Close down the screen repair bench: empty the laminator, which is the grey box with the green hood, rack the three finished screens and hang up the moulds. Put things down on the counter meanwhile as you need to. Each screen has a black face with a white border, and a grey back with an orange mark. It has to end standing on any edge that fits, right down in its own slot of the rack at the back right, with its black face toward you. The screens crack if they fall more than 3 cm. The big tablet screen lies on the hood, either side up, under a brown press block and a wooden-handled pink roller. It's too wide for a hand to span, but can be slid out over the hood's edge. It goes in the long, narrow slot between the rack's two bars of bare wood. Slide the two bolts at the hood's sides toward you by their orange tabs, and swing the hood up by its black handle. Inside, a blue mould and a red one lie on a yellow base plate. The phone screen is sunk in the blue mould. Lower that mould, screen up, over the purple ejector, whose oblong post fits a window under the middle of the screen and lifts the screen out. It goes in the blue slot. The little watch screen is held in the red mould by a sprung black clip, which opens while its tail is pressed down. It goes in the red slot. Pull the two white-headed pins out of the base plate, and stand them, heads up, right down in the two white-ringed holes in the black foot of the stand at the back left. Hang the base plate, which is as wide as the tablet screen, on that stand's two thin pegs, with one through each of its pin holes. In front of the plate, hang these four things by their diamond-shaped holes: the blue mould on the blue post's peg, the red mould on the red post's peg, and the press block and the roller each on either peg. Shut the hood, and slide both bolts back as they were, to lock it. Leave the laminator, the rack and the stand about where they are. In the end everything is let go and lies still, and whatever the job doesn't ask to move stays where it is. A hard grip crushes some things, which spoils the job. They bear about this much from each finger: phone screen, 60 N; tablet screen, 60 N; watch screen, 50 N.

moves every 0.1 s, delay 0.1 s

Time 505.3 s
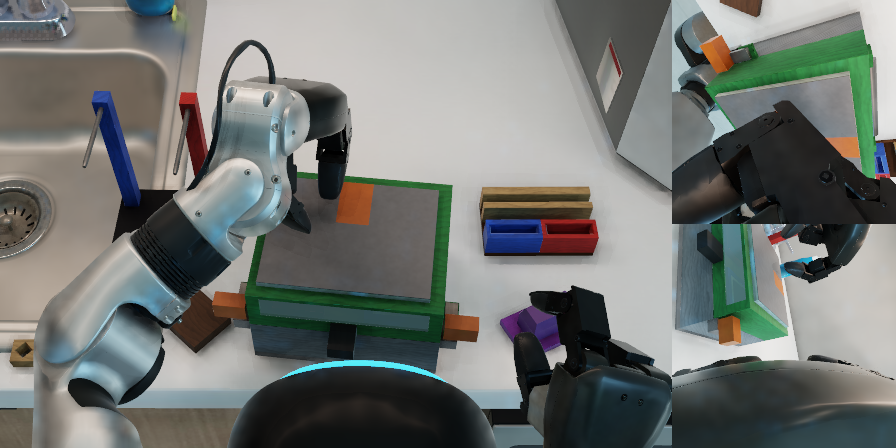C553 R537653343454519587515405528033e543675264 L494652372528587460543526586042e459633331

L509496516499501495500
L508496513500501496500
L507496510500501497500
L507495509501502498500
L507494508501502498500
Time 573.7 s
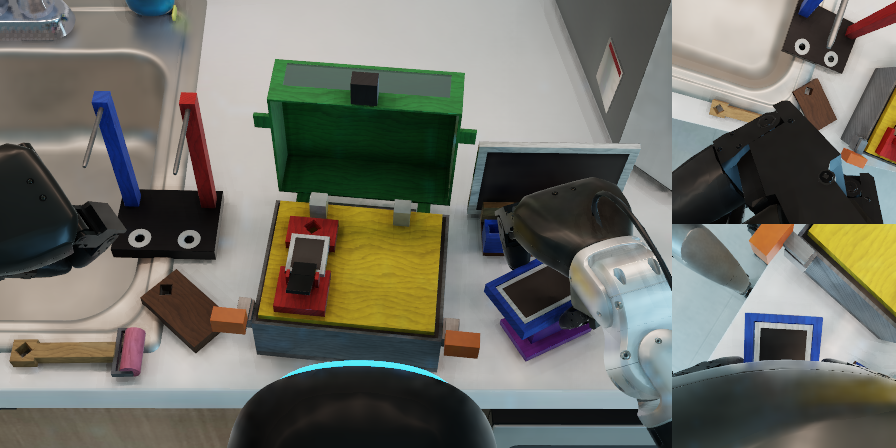C553 R543669361480598492445496583055e569656302 L446649358514598516593482531000e423624295

R506503502502504498490
R504505502502502498490
R504508501502502498490
R505508501501502497490
R505505501501501497490
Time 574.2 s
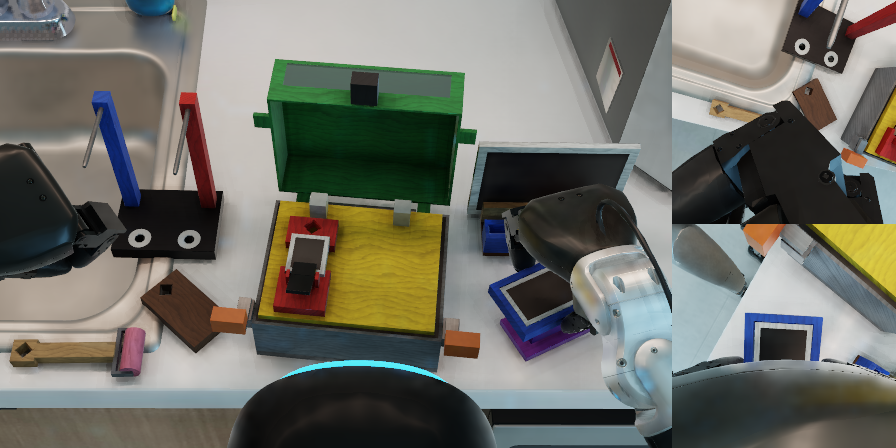C553 R544671362480598494448494585055e569657301 L446649358514598516593482531000e423624295

R505503501
R504502501
R504502500
R505502500
R504501500
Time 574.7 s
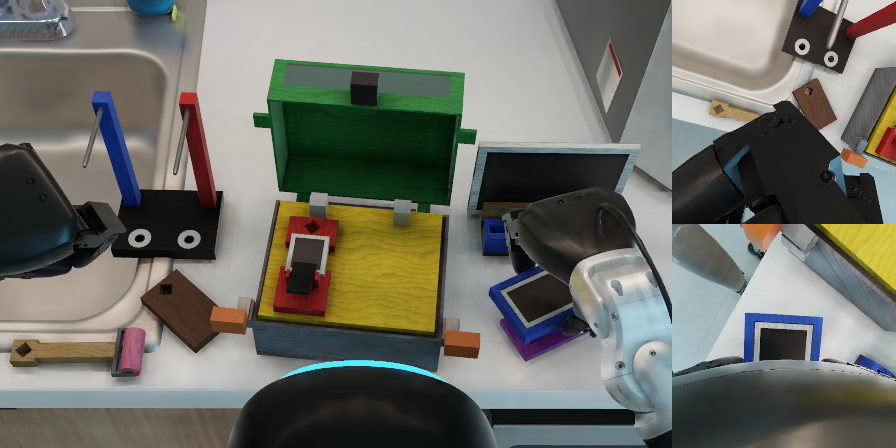C553 R545672362481598495448494585055e569658301 L446649358514598516593482531000e423624295

R502500501
hold
hold
hold
hold
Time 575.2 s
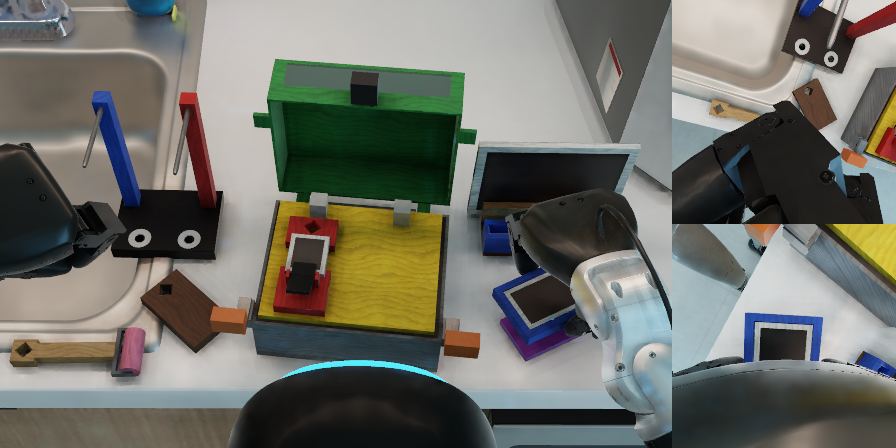C553 R545672362482598495448495586055e569658301 L446649358514598516593482531000e423624295

R500502499500500502490
R500505499500500504490
R500507499500500504490
R499507499500500503490
R498507499
R498507499
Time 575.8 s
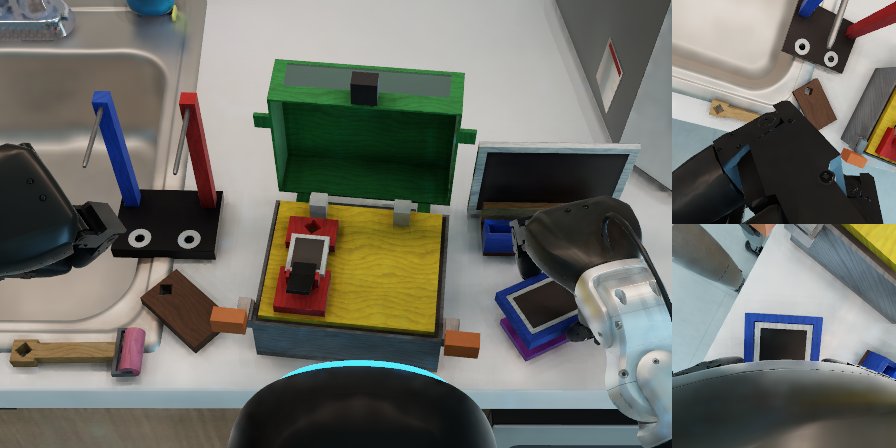C553 R546674362480598496449493586055e569659299 L446649358514598516593482531000e423624295

R498510499
R498512499
R498510499
R499509500
R499509499
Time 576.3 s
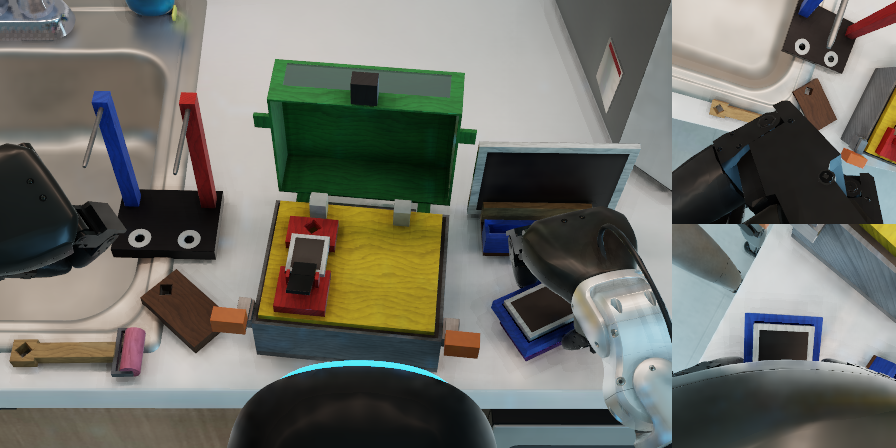C553 R546678361479598496449492586055e569660298 L446649358514598516593482531000e423624295

R499510499
R498508499
R498506499
R498505499
R499504499
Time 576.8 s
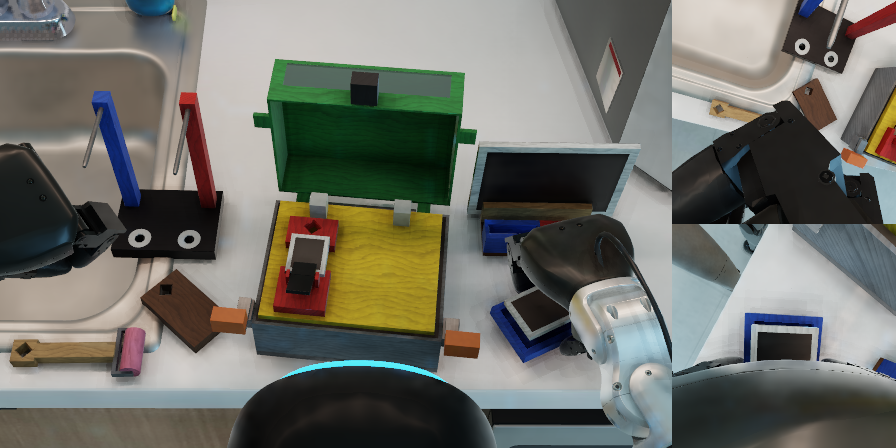C553 R546680362479598496449492586054e568661298 L446649358514598516593482531000e423624295

R499503499
R498503499
R498502499
R499502499
R499501499
R499501499
R499501499
R499501499
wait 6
R499501499499499501520
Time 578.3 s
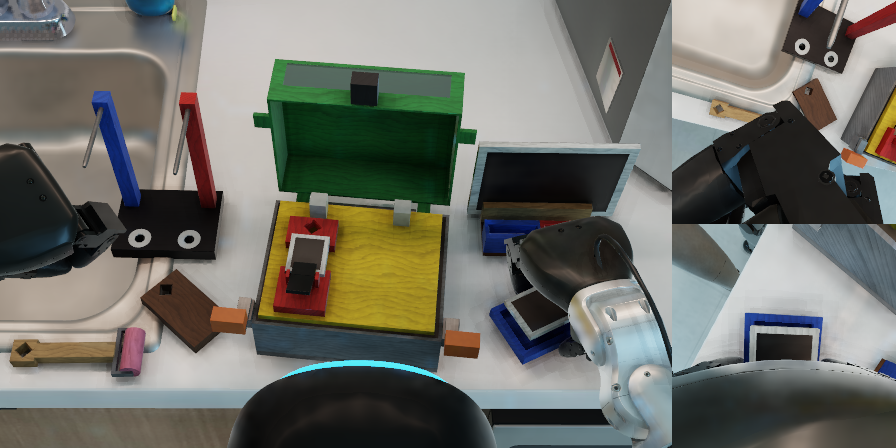C553 R546681362479598496449492586054e568661298 L446649358514598516593482531000e423624295

R499501499499499500520
R500489500499500500514
R503475502501501500510
R503464502502500501508
R503461503503500501506
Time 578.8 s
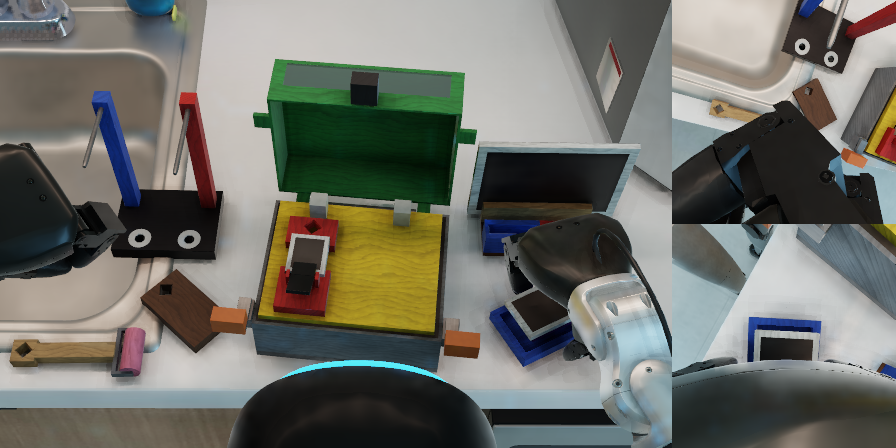C553 R545678361479598493448495585063e568660299 L446649358514598516593482531000e423624295

R491469505504493499500
R480477508507486498500
R472484509508481497500
R470489508508480496500
R469490509508480496500
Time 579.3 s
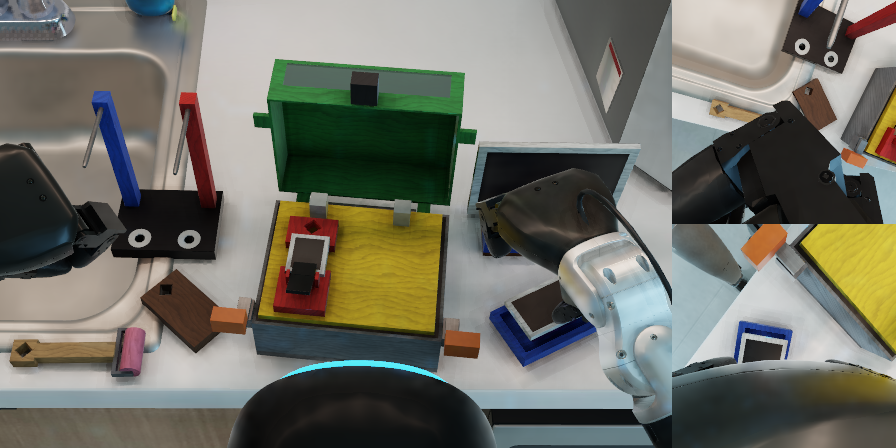C553 R539667364482598497435490575064e568656304 L446649358514598516593482531000e423624295

R469489509508480496500
R468490510508480496500
R467491509508480496500
R467494510508480496500
R468494511509480495500
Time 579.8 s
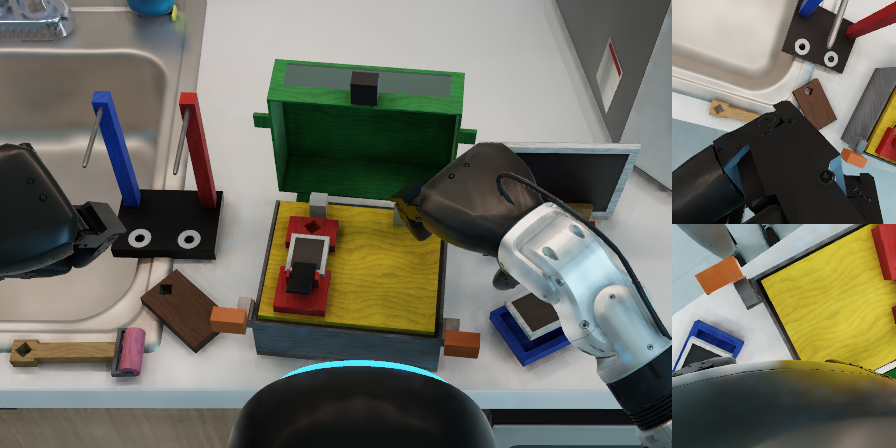C553 R524664368488599504414488550064e564653312 L446649358514598516593482531000e423624295

R469494511509481495500
R469494512509481494500
R469493511509481494500
R470493510509481494500
R482496507506488496500
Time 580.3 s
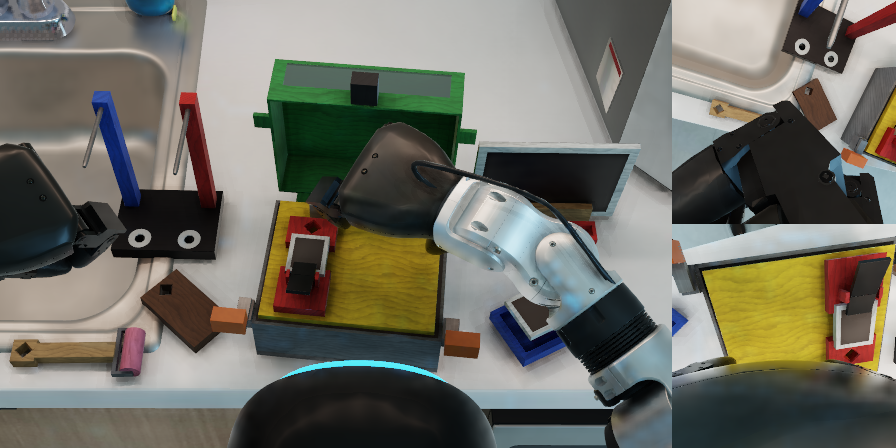C553 R508661372493599513402490519064e556648320 L446649358514598516593482531000e423624295

R484497506505490496500
R483496506505490496500
R480493506506489496500
R489495505504493497500
R491497504504494498500
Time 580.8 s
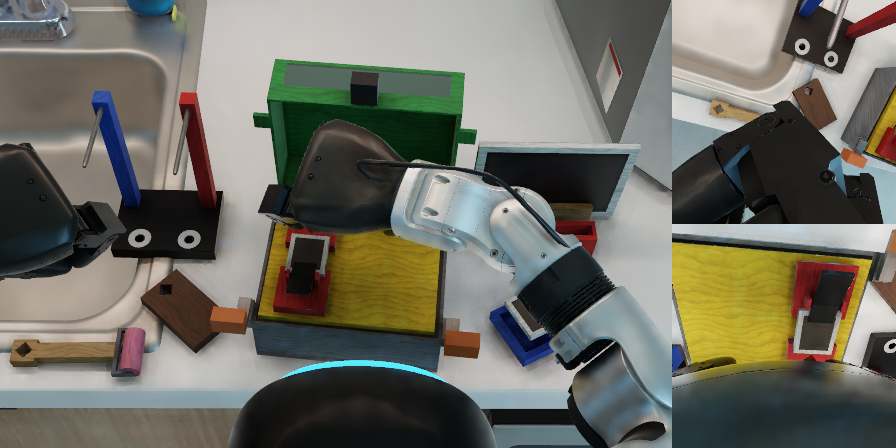C553 R500661374497598519400496501064e550643325 L446649358514598516593482531000e423624295

R491497504504495499500
R491496504504495499500
R492496504504495499500
R492496504503495498500
R492496504503495498500
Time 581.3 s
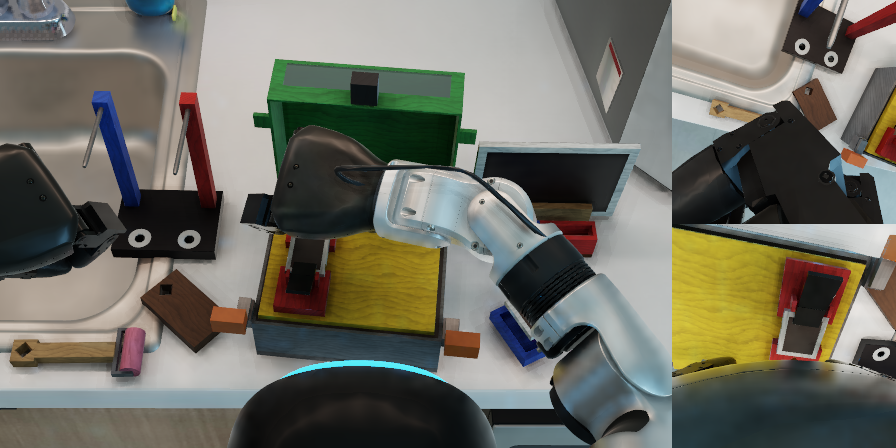C553 R496662375498598522400499492064e546641326 L446649358514598516593482531000e423624295

R492496504503495499500
R495495503503497500500
R498495503
R499493503
R499493503
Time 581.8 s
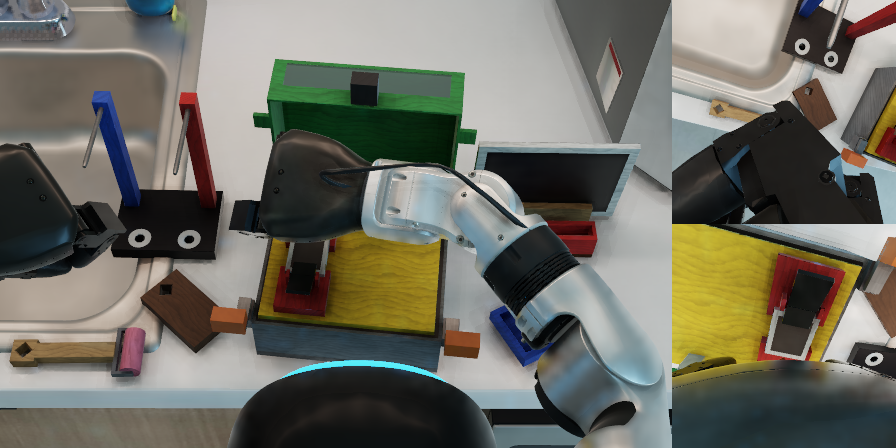C553 R494663375499597523401502487064e544640327 L446649358514598516593482531000e423624295

R500493503
R499493502
R499495502
R500496502
R500497501
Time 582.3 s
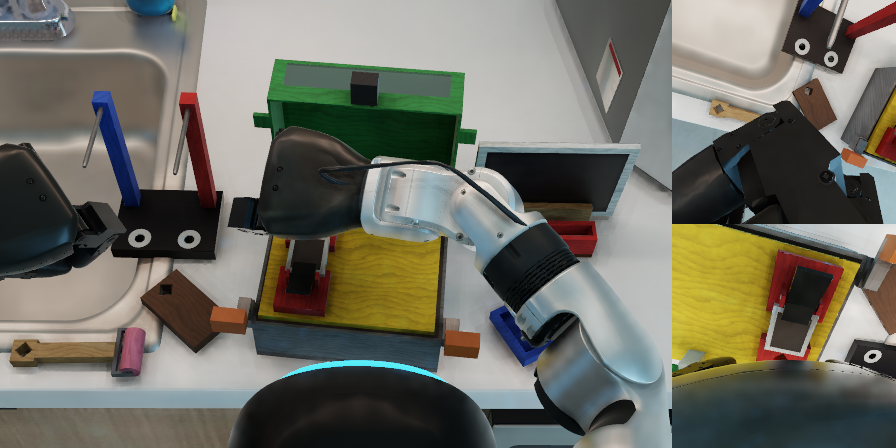C553 R493662375499597524401502487064e544639327 L446649358514598516593482531000e423624295

hold
hold
hold
hold
R500505501
R500509501
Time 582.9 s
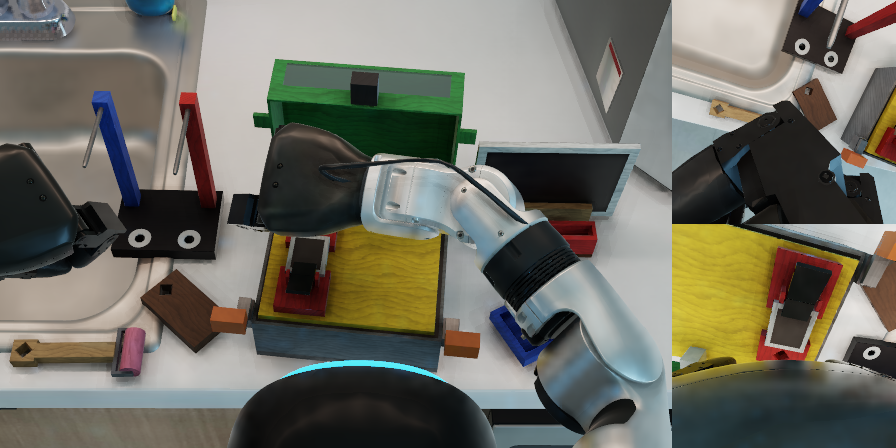C553 R493661376498597525401501487064e544639327 L446649358514598516593482531000e423624295

R500511501
R501512501
R500511501
R500512501
R500512500
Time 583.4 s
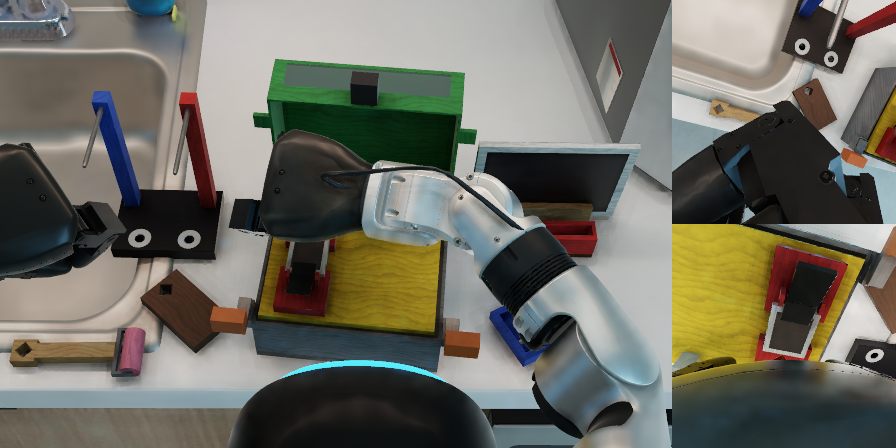C553 R493664376497597525401501487064e543640327 L446649358514598516593482531000e423624295

R500510500
R500508500
R500506500
R501505500
R501504500
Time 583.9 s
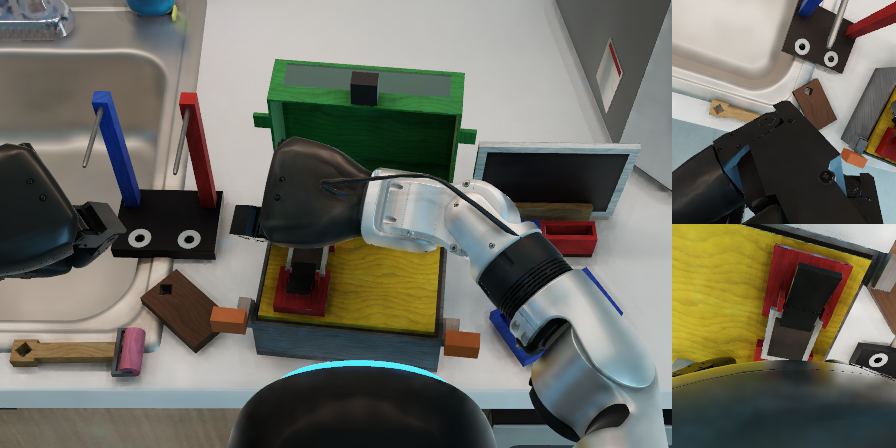C553 R493666376497597525401501487064e543641327 L446649358514598516593482531000e423624295

R500504499
R500504499500500499464
R500503499500500499464
R500501499500500499475
R500501499500500499489
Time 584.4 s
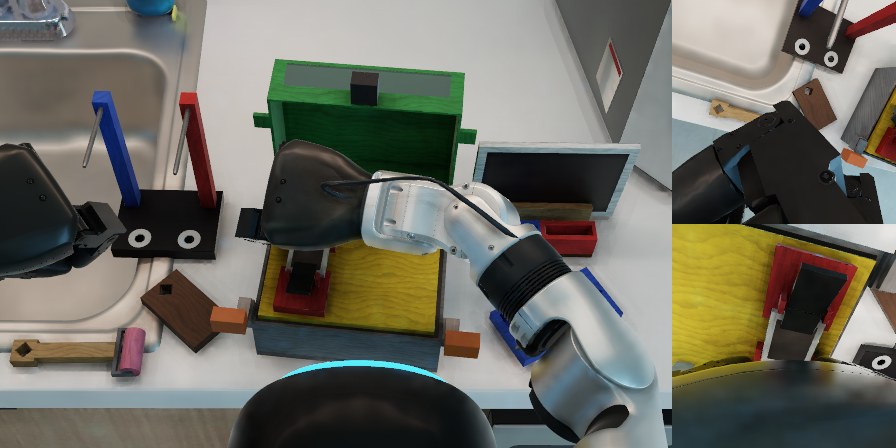C553 R494667376498597525401501488045e543641327 L446649358514598516593482531000e423624295

R500501499500500500489
R499500499500500500489
R500500500
hold
hold
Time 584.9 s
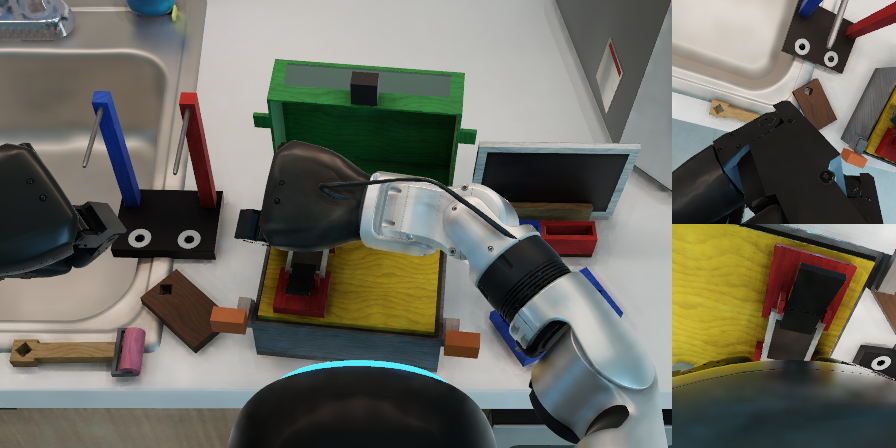C553 R493667376498597525401502488044e543641327 L446649358514598516593482531000e423624295

hold
R500493500
R500486500
R500481496499508501490
R499477493500515503490
R499478492501520504490
R502479493502522503490
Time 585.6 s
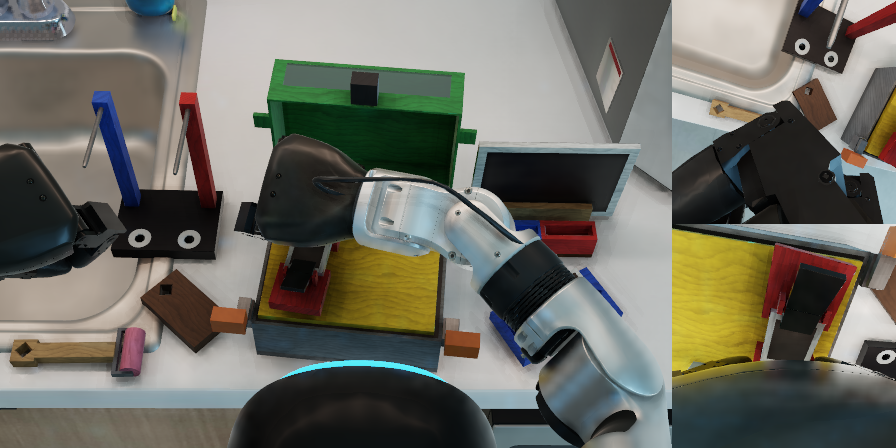C553 R494664375504597524400504498044e544643326 L446649358514598516593482531000e423624295

R506484496501523503490
R508487497502523503490
R510490498502524502490
R512492499502524501490
R513494499502524501490
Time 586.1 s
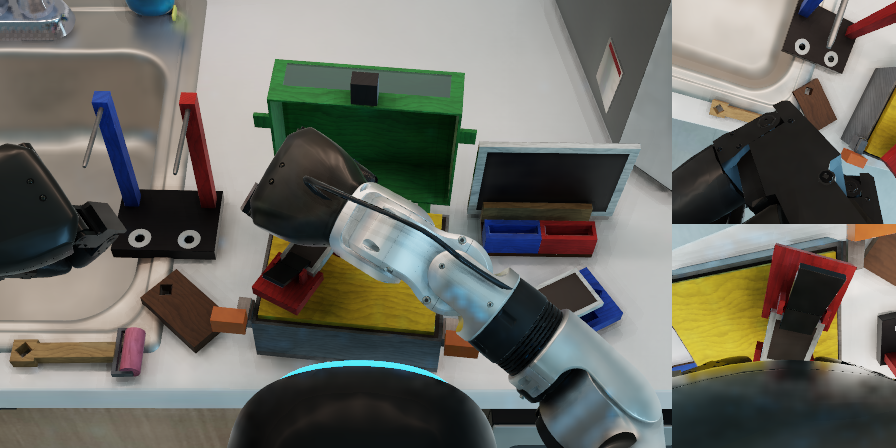C553 R497660372511597521405504532044e545649324 L446649358514598516593482531000e423624295

R514497499503524501490
R514499497503524501490
R514500497503524501490
R514500497503524500490
R514501496503523500490
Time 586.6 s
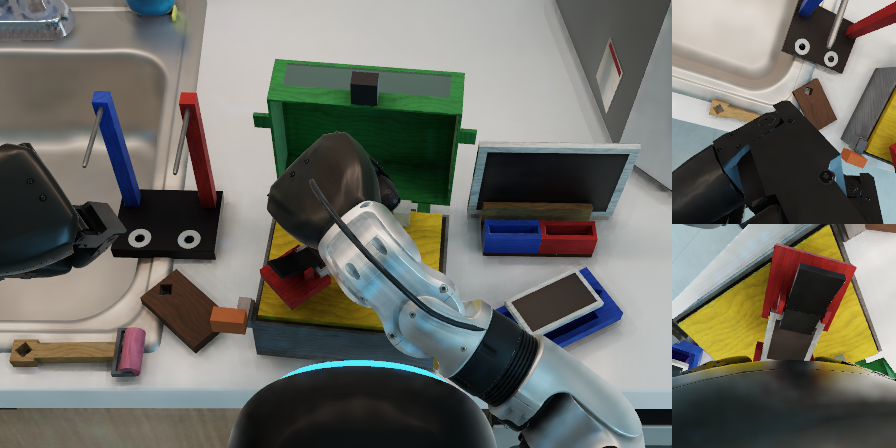C553 R502660370518597516422504563044e542653322 L446649358514598516593482531000e423624295

R514501495503523500490
R514501495503523500490
R514501495503524500490
R515503495502524500490
R511502497502516500490e499494503
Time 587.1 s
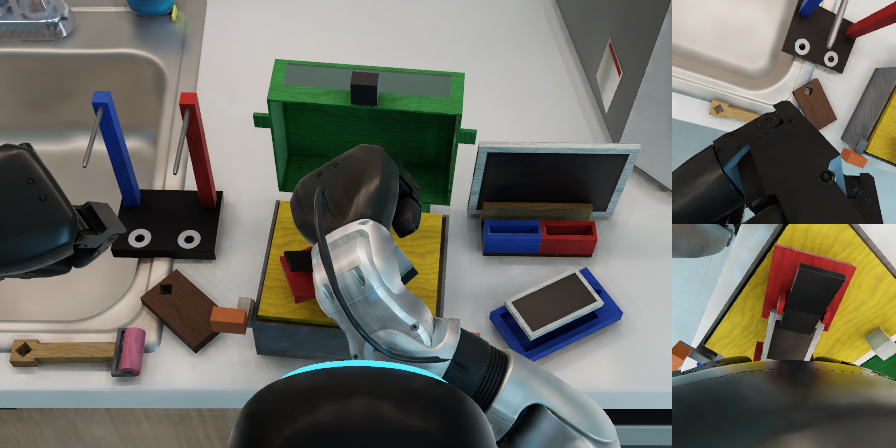C553 R508662367524597510448504585044e538655322 L446649358514598516593482531000e423624295

R505504499503508500490e503494504
R501507500502502500490
R499511499
R499509500
R499508500
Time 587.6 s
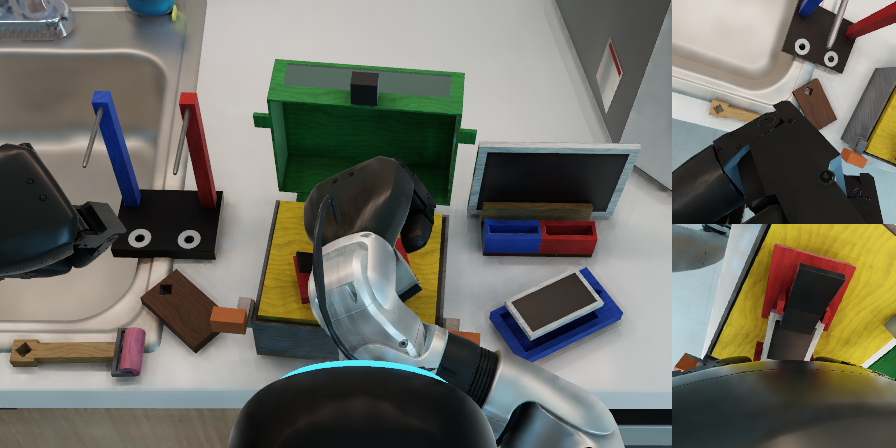C553 R510664366525597508458503590044e538654322 L446649358514598516593482531000e423624295

R499506500e502497502
R500504501e503495503
R499503501
R499503500
hold
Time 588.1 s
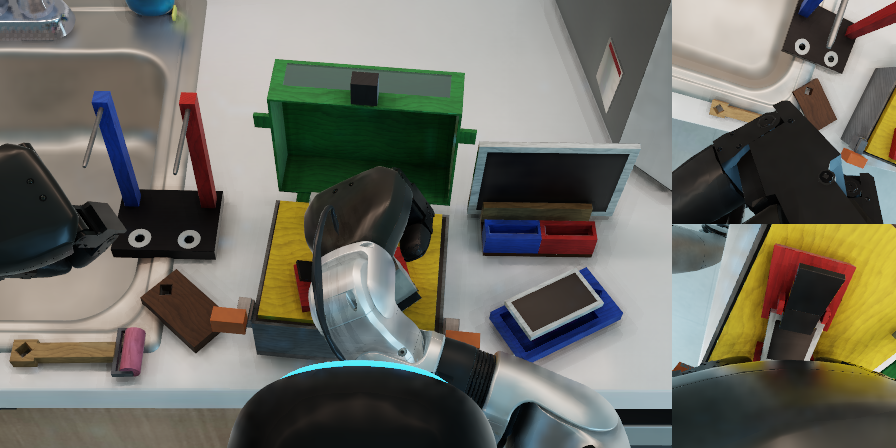C553 R510667366525597508457503590044e539654322 L446649358514598516593482531000e423624295

hold
hold
R500499501502500499522 L509504503497493501500
R500499501501500499522 L519508506494486501500
R500499501501500500515 L527509503492481500500
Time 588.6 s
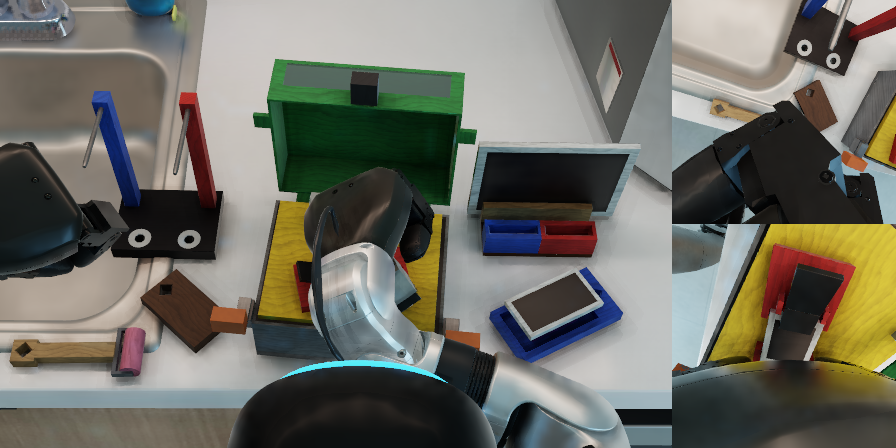C553 R510667366525597509457503590047e539653322 L447650359511598515592484535000e423624295

R500499501501500500511 L527508500492479500500
R498484500501500500508 L526506493493479499500
R497470498501500500507e500477511 L524506488493479498500
R498475499498501507495e503481509 L522504487493479496500
R500492499493501514495 L520502489493479495500
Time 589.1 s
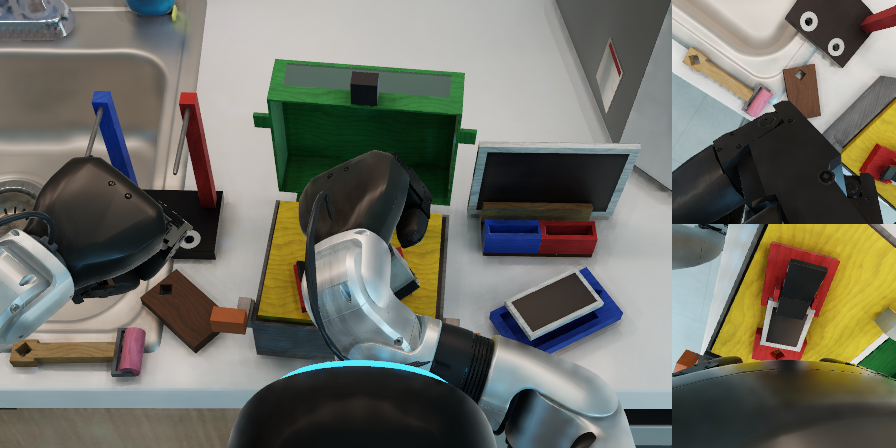C553 R509660367525596512458500591055e539650324 L459653356509599506578489562000e423623294

R500504499490502519500 L522500497493479494500
R500502501491503521500 L524499503493479494500
R498501500492503521500 L520499509495482496500
R498500500492503521500 L514499510497485498500
R497499499492502521500 L511500511498487499500
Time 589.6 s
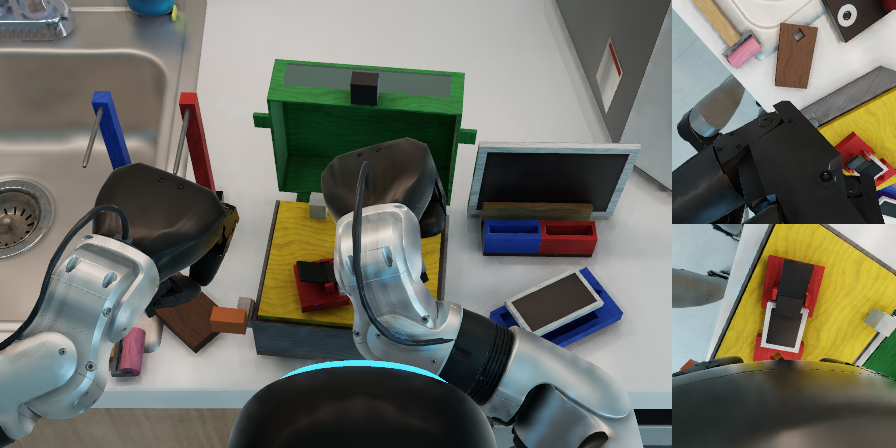C553 R509660367499600501461499592055e540650324 L470653354517598497557492582000e426629306

R496499498492502521500 L513499511498488499500
R496500497492502521500 L514500512498488498500
R495500497492503521500 L515500512499488497500
R495500497492503521500 L516500512499488497500
R494499498492503521500 L516499512499489497500
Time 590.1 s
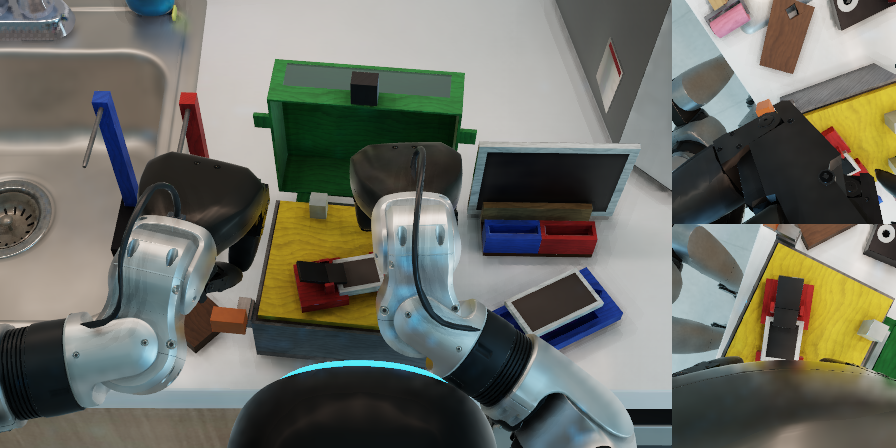C553 R508661366469595492467497594055e541653322 L478654358522597494544496590000e435631318

R496500498494502517500 L516503511499490498500
R496500498496501512500 L514505510499491498500
R497501498497500508500 L514506509500494498500
R497500498498500506500 L510503508501494499500
R498501498498499505500 L509501507501496499500
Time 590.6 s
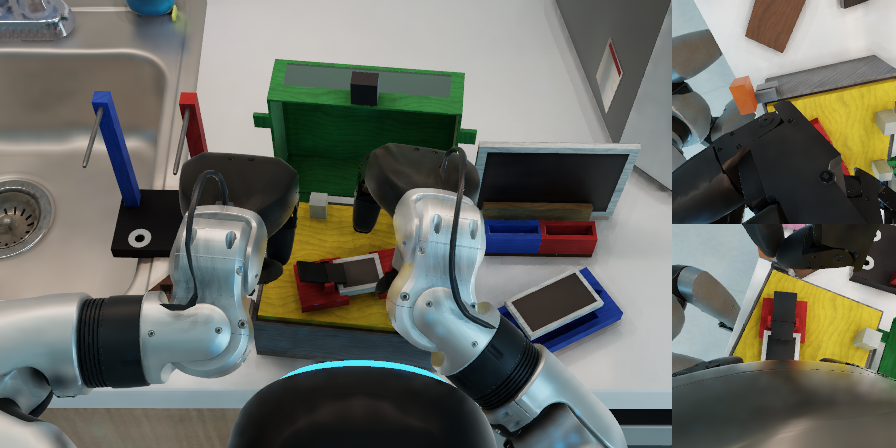C553 R507661366451586488472497596055e540655321 L485657360527596490532501595000e444631325

R497501498498499505500 L508500506502497500500e511505506
R497501498498499504500 L508500506502498500500
R497500498498499504500 L508499506503498499500
R498501498499499504500 L507500506502497499500
R498501498499499503500 L506500505
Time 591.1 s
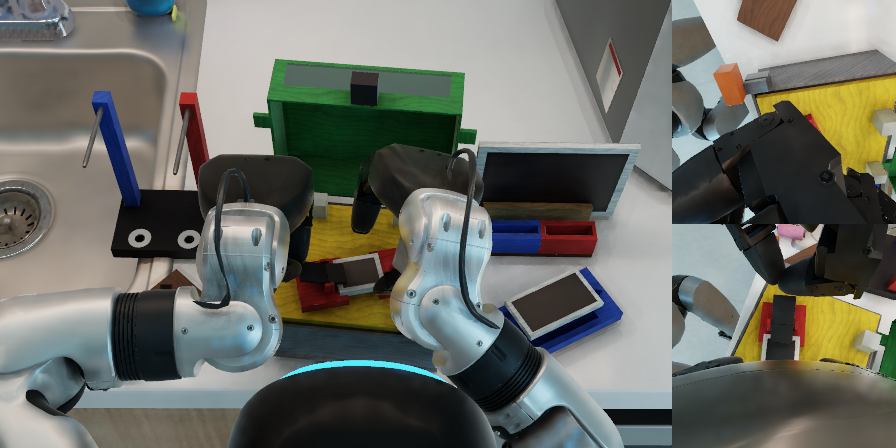C553 R507661366446583487473497596055e540656321 L488659361529595490528502596000e448633328

R498500498 L504499504
R498500498 L503496503503500501500
R497500498 L502495502503501501500
R498500498 L503495502503501501500
L503495502503501501500
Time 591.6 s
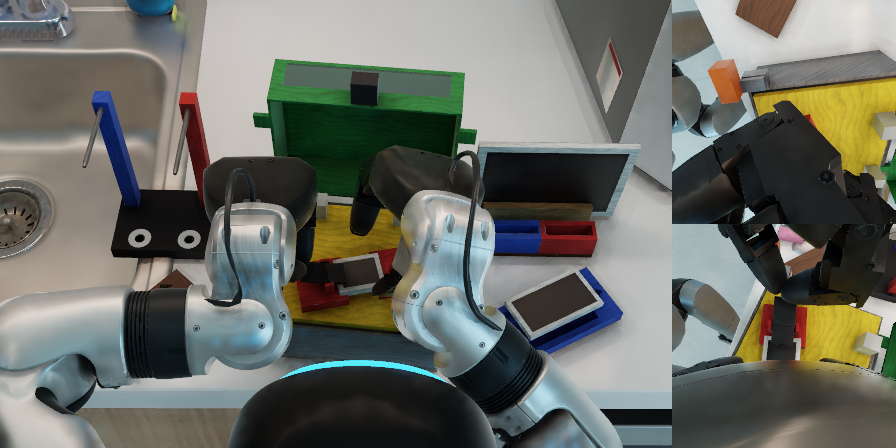C553 R506662366444582487472497596055e540657320 L489660362529595489525504597000e450633328

L502495503504501501500
L501497502503501500500
L501498501
hold
hold
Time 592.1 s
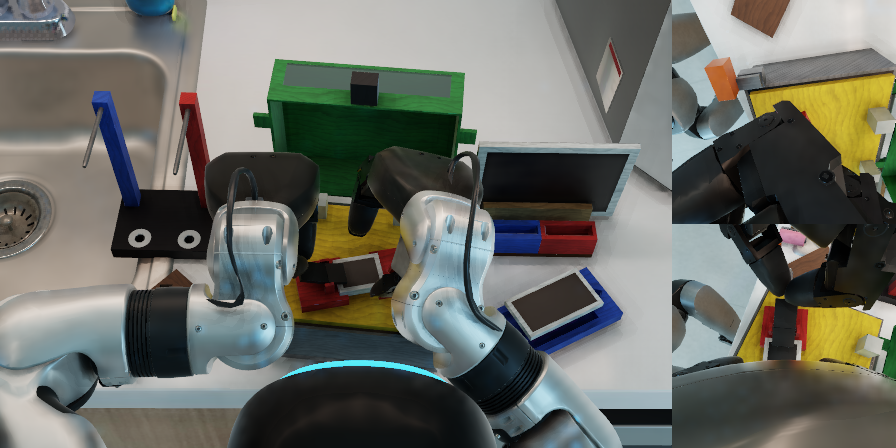C553 R506662365444582487472496596055e540657320 L489659362529595491526501597000e450633328

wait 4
R499503500 L500506500
R499506500 L501511499500499500500
R499505500 L501510499
R497505500 L500508500
R497506500 L499508500
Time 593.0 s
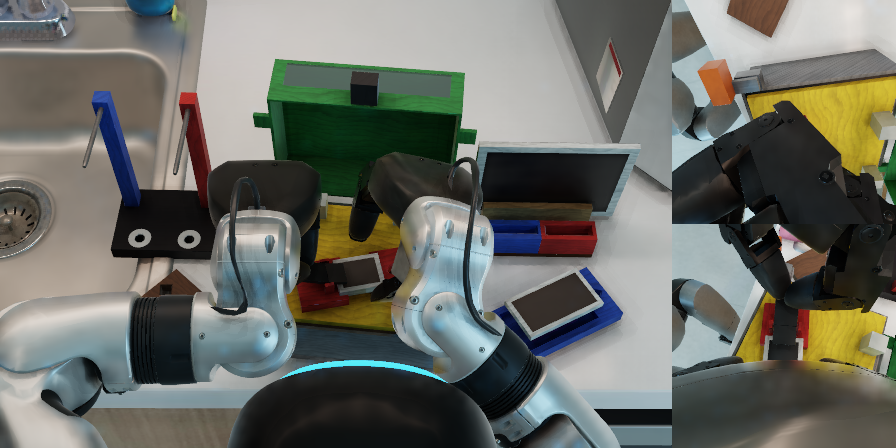C553 R506663365444582487472497596055e540658320 L489662362529595492525500597000e451635328

R498506500 L500506499
R498507500 L500507499
R497507500 L500508499
R498506500 L500508498
R499504500 L500508498e501513498
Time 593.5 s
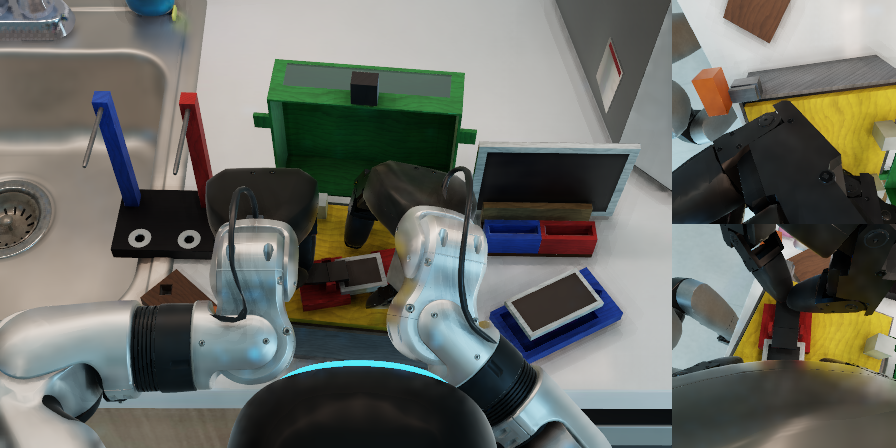C553 R505666365444582487472496596055e539659319 L489664363530595493524500597000e450637328

R499504500 L500509499e501515498
R499503500 L500506500
R498502500
hold
R499501500499499500467
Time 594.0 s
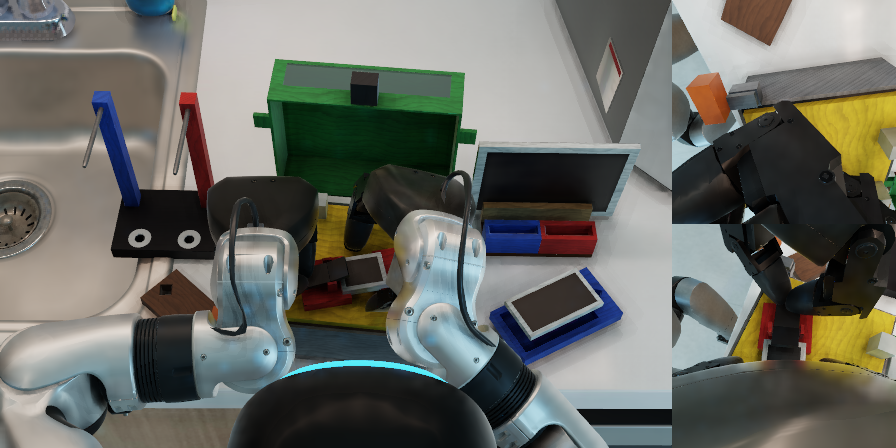C553 R505667365444582487472496596055e539660318 L489666362530595493525500597000e450641327

R500501500500499500467 L501501499
R500500500500499500476
R500500501500500500490
R500500501500500500491
R500500501500500500491
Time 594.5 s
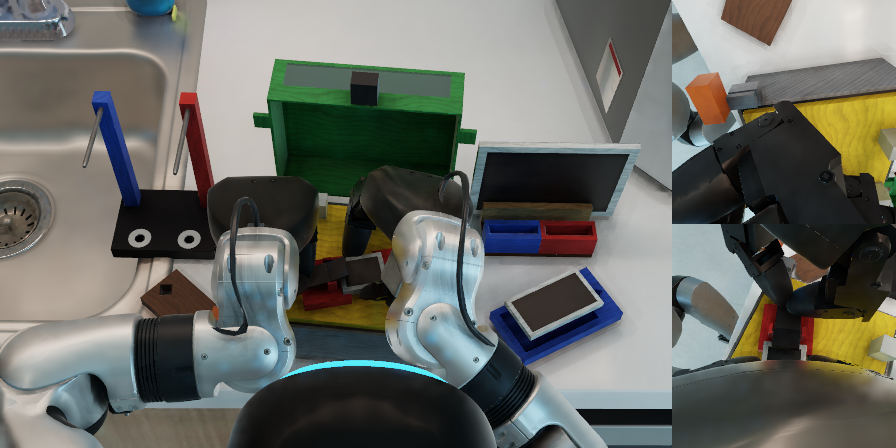C553 R505667365444582486471497596033e539660318 L489666362530595493525500597000e450641327

R500500500500500500491
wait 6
R500498500501500495490
R500495500502500490490
R501494501503501488490
R502495501503501489490 L500500500
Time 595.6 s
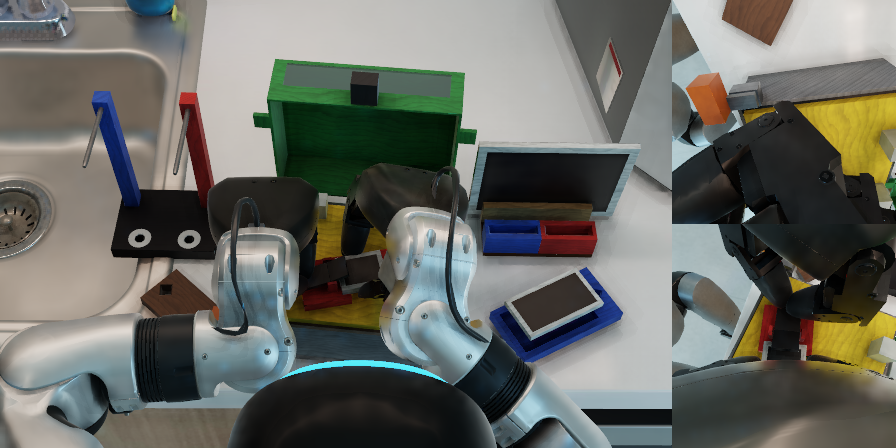C553 R505666365449585486470498595033e539658319 L489666362529595492525500597000e450641327

R506497502502501493490
R509497503502500497490
R510497503 Le501508499
R509495502 Le501509498
R507489501
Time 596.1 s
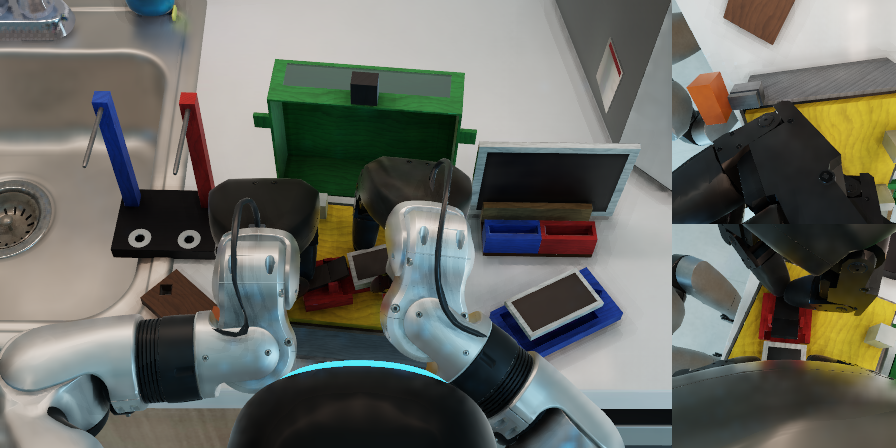C553 R507665366456589488471499596033e540656321 L489667362529595491525501597000e450642327

R505484501
R503483501
R502489500 L499496500
R501495500 L500493500e502504500
R500497500 L500492500e502504500
